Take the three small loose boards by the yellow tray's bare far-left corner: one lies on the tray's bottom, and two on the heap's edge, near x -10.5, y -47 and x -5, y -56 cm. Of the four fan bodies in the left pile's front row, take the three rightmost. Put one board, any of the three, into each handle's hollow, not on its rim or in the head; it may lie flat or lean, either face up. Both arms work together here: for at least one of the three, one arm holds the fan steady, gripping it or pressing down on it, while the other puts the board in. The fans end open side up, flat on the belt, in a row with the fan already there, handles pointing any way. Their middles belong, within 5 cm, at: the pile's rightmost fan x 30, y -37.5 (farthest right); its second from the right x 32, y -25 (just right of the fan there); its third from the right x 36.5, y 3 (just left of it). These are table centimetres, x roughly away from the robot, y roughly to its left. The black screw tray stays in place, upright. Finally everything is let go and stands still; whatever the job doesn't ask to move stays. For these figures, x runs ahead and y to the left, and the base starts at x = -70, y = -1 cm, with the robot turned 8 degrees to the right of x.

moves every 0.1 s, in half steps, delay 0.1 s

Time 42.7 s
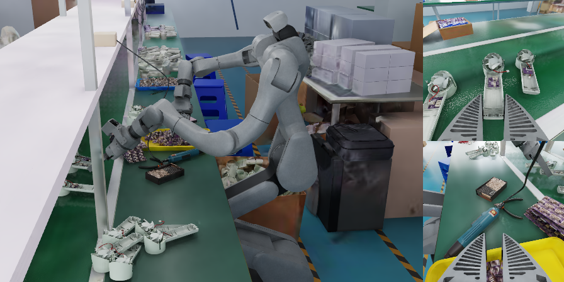C520 R464683778491576435401501515032e558611829 L385690706428566524532500595045e511639637 E500533

R478530564543496496500 L488532495
R488526545537498495500 L495524492
R496518522524498496500 L497512490
R497510514514500497500 L499506490
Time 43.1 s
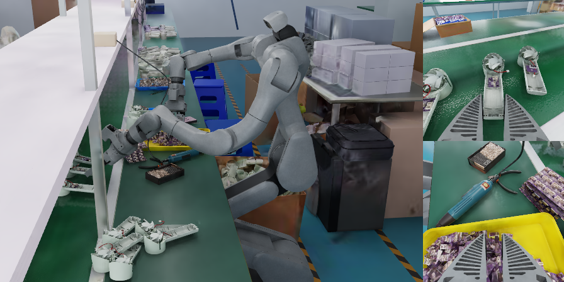C520 R460689790495590457401501512032e549604831 L382695707428565524532500595045e510638637 E500533

R497504508506500501500 L499502492
R496500502 L499502492
R496498500 L499502492
L499502492
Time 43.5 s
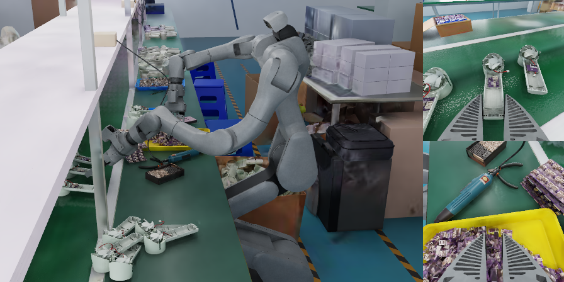C520 R460691792496592461401501511032e548603831 L382696707428565524532500595045e510638637 E500533

L501502494
L501502494
hold
hold
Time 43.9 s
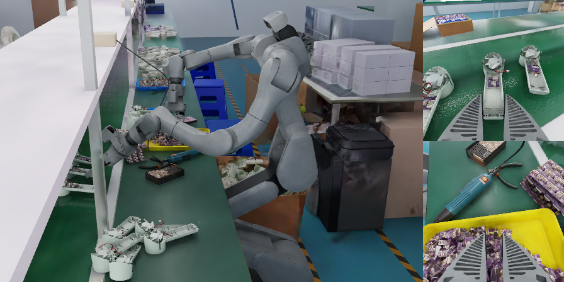C520 R460690792496592461401500511032e548603831 L382696706428565524531500595045e510638637 E500533

hold
hold
L500500500500500500514
L500500500500500500510
L500498500500500500510
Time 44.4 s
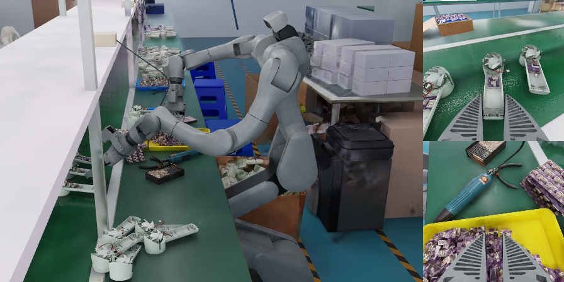C520 R460690792496592461401500511032e548602831 L382696706428565523531500595048e510638637 E500533

hold
hold
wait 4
L506484499
L514470495
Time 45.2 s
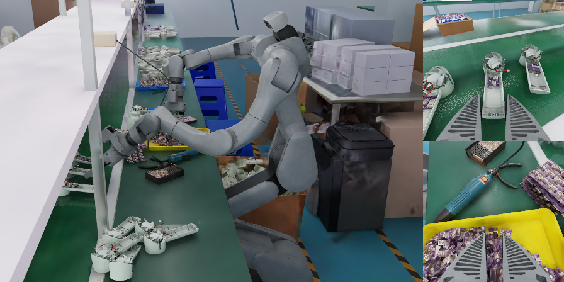C520 R460690792496592461401500511032e548602831 L382695706428566523531500595053e511638636 E500533

L535452485
L552442476500498500500
L575458450500498504500
L594480430501498506500
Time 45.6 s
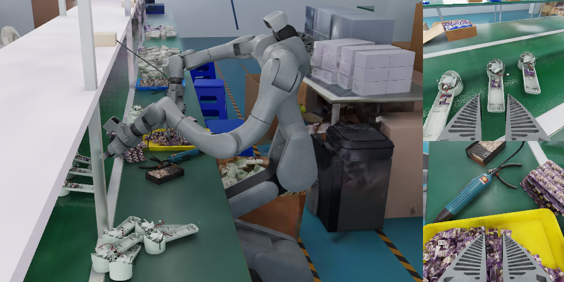C520 R460690792496592461401500511032e548602831 L389684701427564523530500595053e516641633 E500533

L608498411499496506500
L610504411499496506500e619528420
L610506413499496506500e624510412
L607502405499496506500
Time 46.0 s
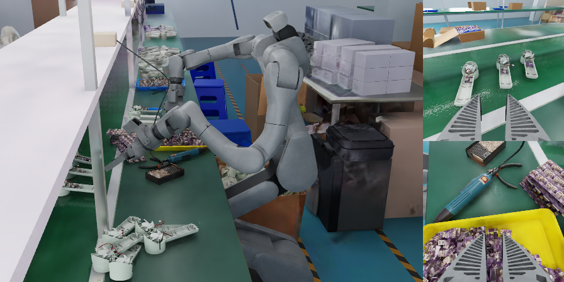C520 R460690792496592461401500511032e548602831 L408680685423560522527500596053e537648621 E500533

L608502409499496506500
L610504415501498506500
L613506420502498504500
L613510422500496502500
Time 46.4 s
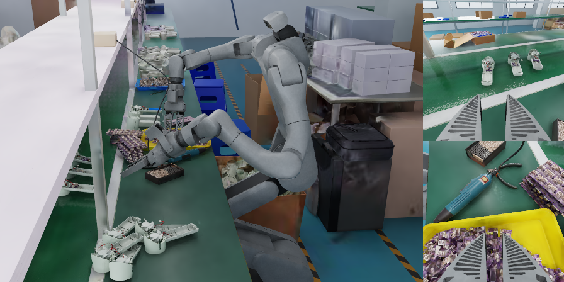C520 R460690792496592461401500511032e548602831 L427677665418554519523500597053e565644606 E500533

L611514425502494502500
L607516421502490500500
L610524417502484498500
L608528415500480496500
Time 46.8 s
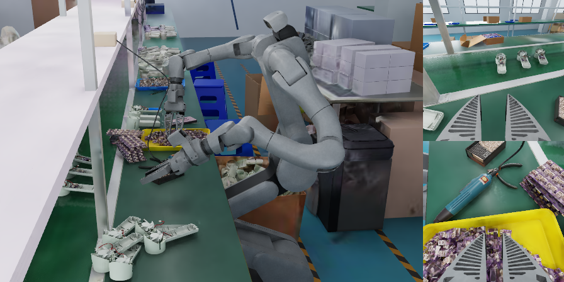C520 R460690792496592461401500511032e548602831 L446676647415551514517501599053e595631600 E500533

L604534411503474494500
L599536406503468494500
L591542400503462492500
L585544397501458490500
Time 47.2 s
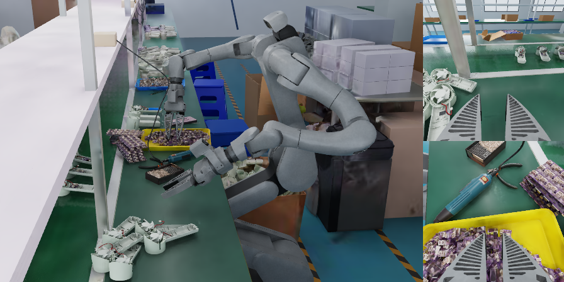C520 R459690792496592461401500511032e548602831 L464681628415553498497500600053e617619607 E500533

L570534410501462492500
L556528429501468494500
L538518453500480496500
L525512470500488498500
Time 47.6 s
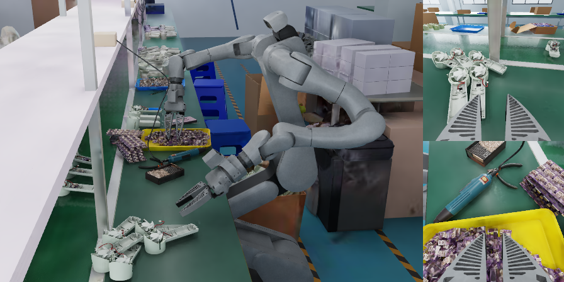C520 R459690792496592461401500511032e548602831 L477687612421557478474500596053e626616617 E500533

L514508483500494498500
L507504493
L502502498
hold
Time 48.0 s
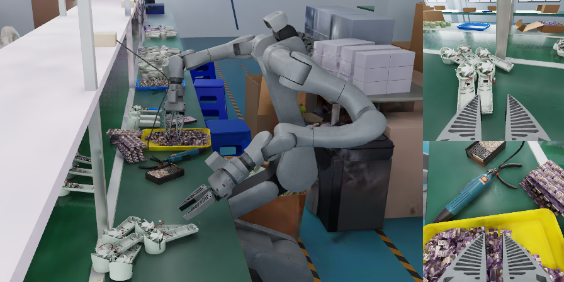C520 R459690792496592461401500511032e548602831 L479688609422558475470500595053e628616618 E500533

hold
R501510494500496500506 L500500500500498500461
R501520488500492500506 L500500500500498500461
R503526490502492498500 L496514498500498500478
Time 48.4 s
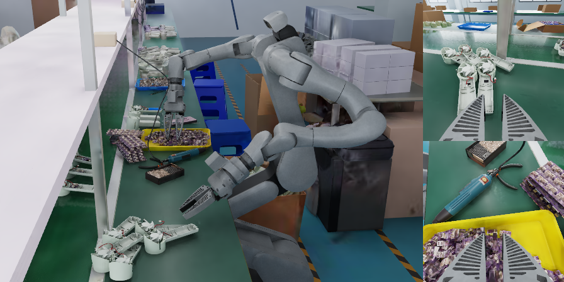C520 R459691791496592461400500510035e547602831 L479688609422558475469500595024e627616619 E500533

R499522492502492500500 L491526493500496500500
R499518494 L487532489
R500516496 L485532489
R498516496 L487528493
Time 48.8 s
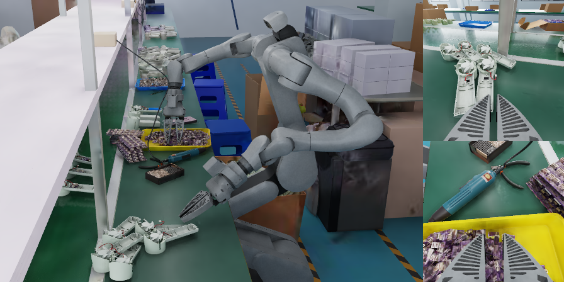C520 R460696789498592461400500506037e545600831 L478694608423558474468500595012e625620619 E500533

R496514496 L488522495
R492504495 L492510497
R495504494 L496502498
R500504496
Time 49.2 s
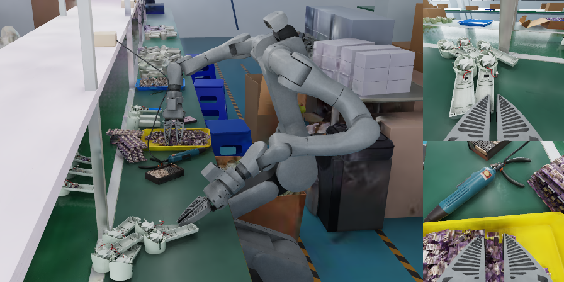C520 R459699789498592461400500506037e545601831 L476697607423558474467500595012e623622619 E500533

hold
hold
hold
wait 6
R500502500500500500463 L500500502500500500488
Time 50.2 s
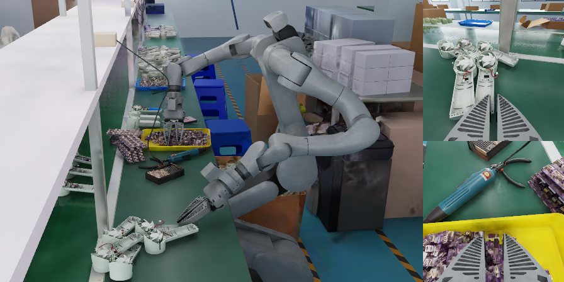C520 R459699788498592461400500506037e544601831 L476697607423558473468500595012e623622619 E500533

R500502500500500500463 L500500500500500500488
R498500500500500500477
R498500500500500500477
R498498500500500500477
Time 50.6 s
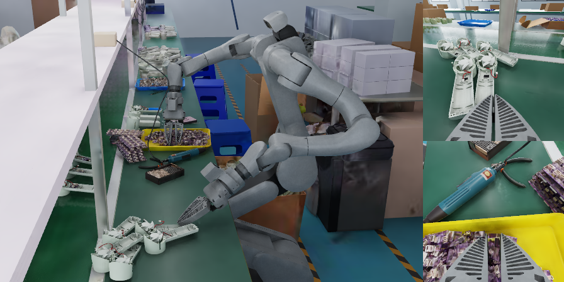C520 R460699788498592461400500505024e544601831 L476697607423558474468500595002e623622619 E500533

hold
hold
R500482500 L503498510
R500464500 L504494520
R501432494492502501490 L508478529
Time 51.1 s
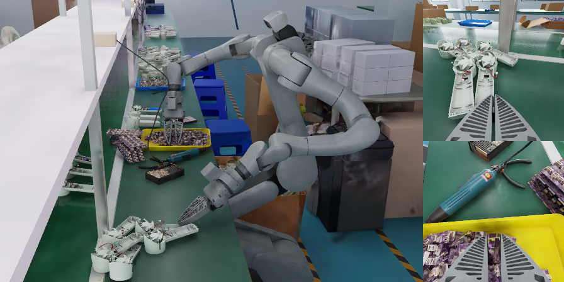C520 R459696788498592461400500505024e545602831 L476697608423558474468500595002e623622619 E500533

R507414491486502501490 L509462531
R512440475468504501490 L511448535
R515472461452506502490 L511440535502502500498
R530478428453510504490 L511452563502512498498
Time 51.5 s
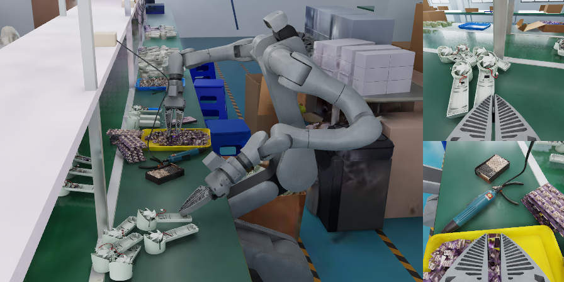C520 R461683784497585447400501506024e550607830 L477689614423558474468500595002e625620620 E500533

R543472401463514505490 L512468587500520498499
R563478377480516500490 L513486606500526496499
R571486376494518497490e591492496 L510494611500528496499
R565490371504516496490e564474504 L510496613498528496499
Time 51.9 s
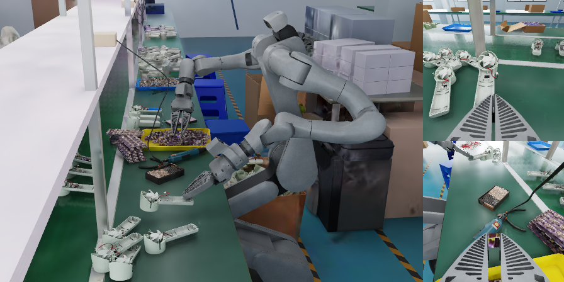C520 R467677764487572432401498516024e562615828 L479683631421559485481500598002e626617617 E500533

R564496365509514493490 L508494613498528496499
R540490367512512497490 L506492611498528496499
R521486373514510501490 L505490609498528498499
R509488394514506501490 L505490609498528498499
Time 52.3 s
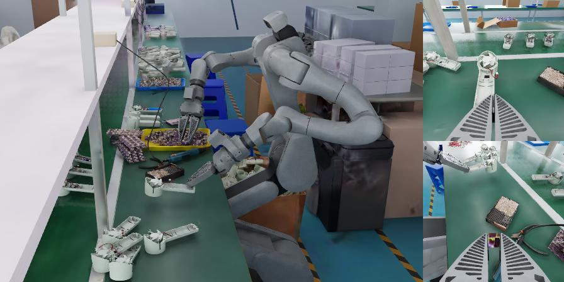C520 R476676738481576438404499527024e565611828 L481683654421562500500500600002e620619611 E500533

R499488416514504503490 L505490609498528498499
R489488437514502505490e381472502 L501488606498528500499
R486486451512502505490e388448500 L499488604498528500499
R471476461509502509490 L498488596498526500498
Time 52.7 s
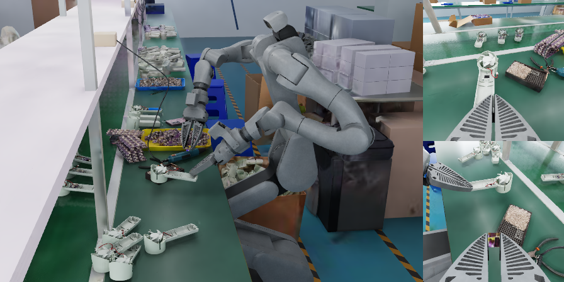C520 R479676720481581445405499531024e546607830 L484682677425564516520500598002e610628609 E500533

R471478469509500509490 L494488588500524500499
R467472465507502511490 L495488562500516500499
R468466453507502511490e395598437 L495490540500510502499
R471462437505500510490e379598417 L496492520
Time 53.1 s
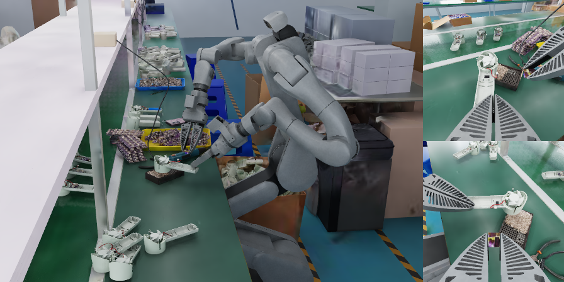C520 R478677716480584450406498535024e530606827 L484681693428565526534500594002e600638611 E500533

R474460427505496512490e377568415 L498498504
R471462441503496512490
R473472460503500508490 Le485502491
R486484479e463486485 Le485502491
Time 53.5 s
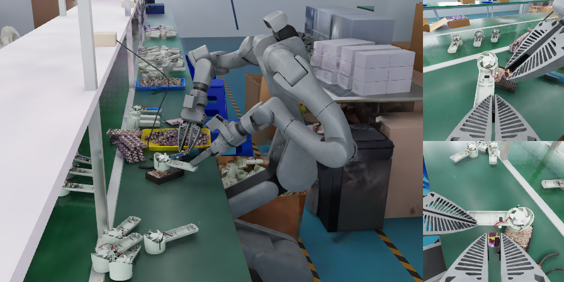C520 R476674706476585454406493535024e513619815 L484681694428564527535500594002e598639611 E500533

R487486491e486484501
R490490499
R496498500
R498498498
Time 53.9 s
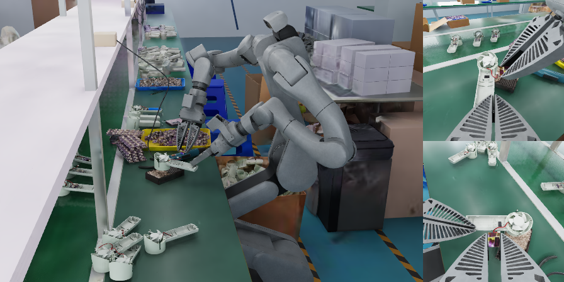C520 R475672704476585454407492535024e509617813 L484681694428564527536500593002e597639610 E500533

R498496498
hold
hold
hold
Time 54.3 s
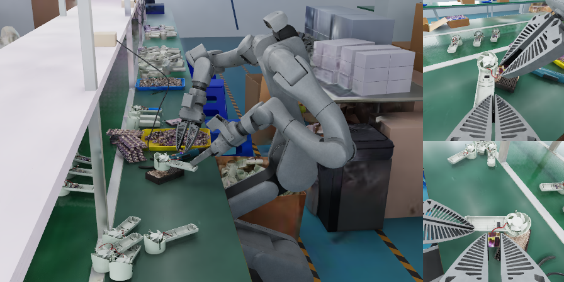C520 R474672704475585454407491535024e509617813 L484681694428564527535500593002e597639610 E500533

hold
R495502486
R490502471
R480502454500502498490
R473504443e440486453
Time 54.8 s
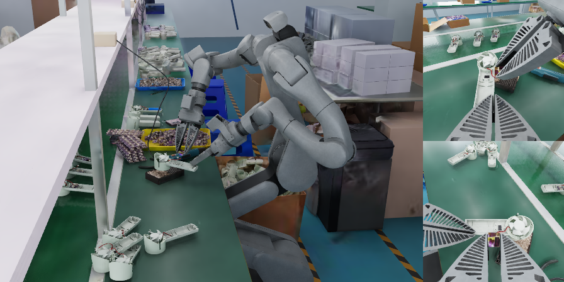C520 R474673702475585454407492535024e506618810 L484681694428564527535500593002e597639610 E500533

R474506456e458480472
R468502479
R484512495
R496516500e495484506
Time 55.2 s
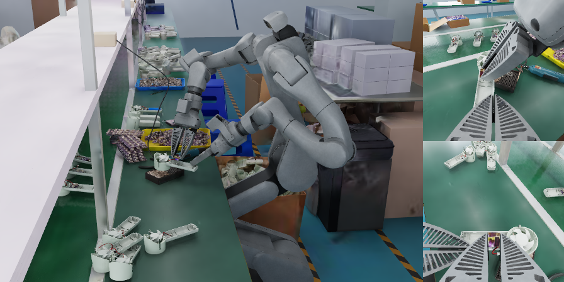C520 R470675694475585454407492535024e499617805 L484681694428564527535500593002e597639610 E500533

R500522502e497480512
R486514505
R490516503
R500518504
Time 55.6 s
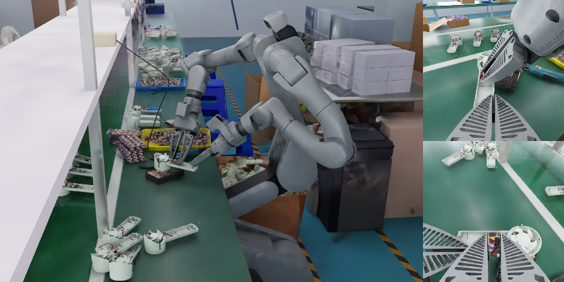C520 R469678694475585454407492535024e500615806 L484681694428564527535500593002e597639610 E500533

R502512502e496488504
R500508502e494484503
R488496503
R492498503
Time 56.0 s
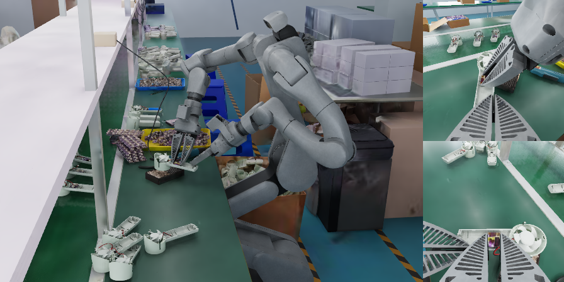C520 R470680694476586454407493535024e500615807 L484681694428564527535500593002e597639610 E500533

hold
hold
hold
R500500502502502500514
R500500500502502500511
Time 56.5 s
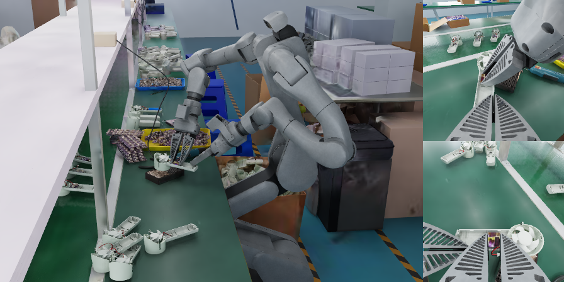C520 R469680694475586455407492536024e500614808 L484681694428564527535500593002e597639610 E500533

R502500496500500498510
hold
hold
hold
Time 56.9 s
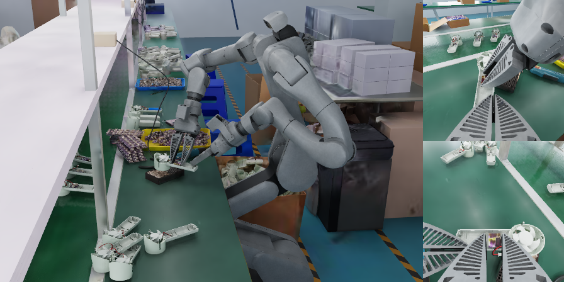C520 R470680694476586455407493536032e500614807 L484681694428564527535500593002e597639610 E500533

hold
hold
R502482500
R502466502
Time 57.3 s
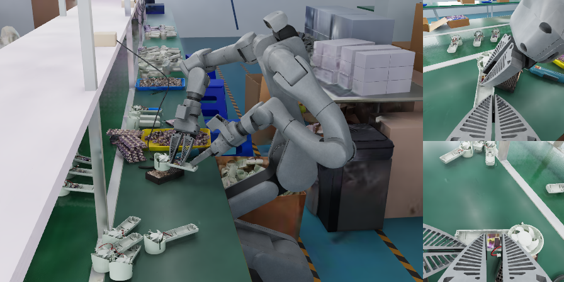C520 R469680694476586455407493536032e500613807 L484681694428564527535500593002e597639610 E500533

R502446520496504502500
R507436537494510503500
R515458560492516503500e565444580
R516478572490518505500e602442593 Le485502491
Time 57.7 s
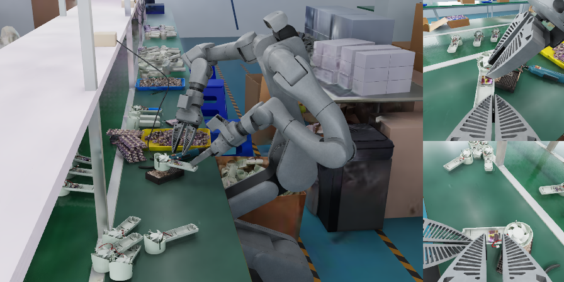C520 R472670698474585453409494540032e503607813 L484681694428564527535500594002e597639610 E500533

R512490565492516503500 Le483502488
R515502554496514500500
R510500543496512502500 L485500493500498500499
R509496539496510502500 L470502481500496500499
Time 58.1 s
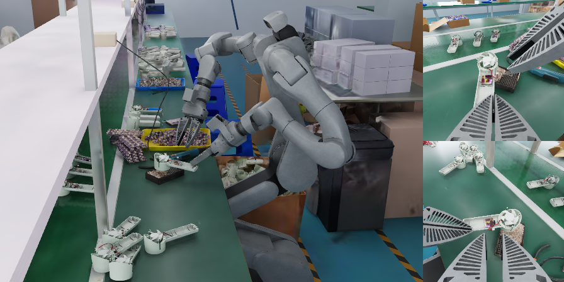C520 R474668709467581452413494549032e519598826 L483681694428564527535500594002e595639609 E500533

R515502535500508498500 L435504462500492500499
R534522527495504493500 L450504474e464512493
R538528529493504493500e601610493 L435500468502494504499e455510486
R544526544491508493500e630652479 L408502446499492506499
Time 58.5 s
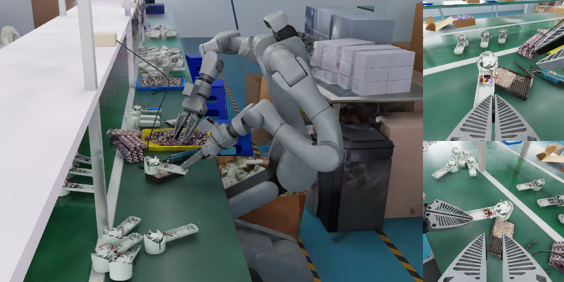C520 R472664713462579453416491553032e527600828 L474682688427564524531500595002e590643611 E500533

R544522566489516493500e659666472 L389504436500488504499
R543520600487526491500e702668458 L387504438502488504499
R545522628487534489500e734654444 L383500437502488504499e419508483
R550528639489536489500e748608444 L383500435502488504499e416500475
